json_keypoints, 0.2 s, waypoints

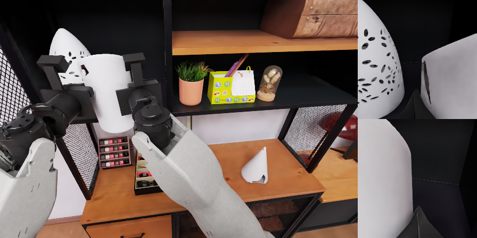R 602 181 607, 93 37 -1, 37 -93 2, 0. L 582 299 611, 100 -5 0, -5 -100 -1, 0. Base. Camera 153 59 813, 82 0 -58, 0 -100 1
{"right": {"points": [490.9, 136.2, 608.7, 598.5, 190.2, 606.8, 606.0, 171.7, 607.3]}, "left": {"points": [461.7, 304.8, 611.3, 581.0, 288.8, 611.3, 582.0, 308.8, 611.4]}, "base": [0.0, 0.0, 0.000]}

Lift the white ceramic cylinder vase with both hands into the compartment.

{"right": {"points": [520.9, 140.9, 602.2, 629.9, 192.0, 599.5, 636.9, 173.2, 600.0]}, "left": {"points": [494.6, 309.9, 604.5, 613.5, 290.6, 603.5, 615.1, 310.6, 603.5]}, "base": [-0.1, -0.2, 0.000]}
